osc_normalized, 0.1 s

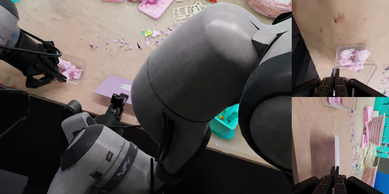R 320 19 41, 86 -11 -49, 50 2 87, 3. L 328 187 39, 6 -60 -80, 100 -1 8, 2. Camera -3 1 861, 39 -4 -92, 25 -96 15

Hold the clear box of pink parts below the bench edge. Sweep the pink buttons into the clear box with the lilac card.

[0.000, 0.000, 0.000, 0.000, 0.000, 0.000, 0.03, 0.000, 0.000, 0.000, 0.000, 0.000, 0.000, 0.33]
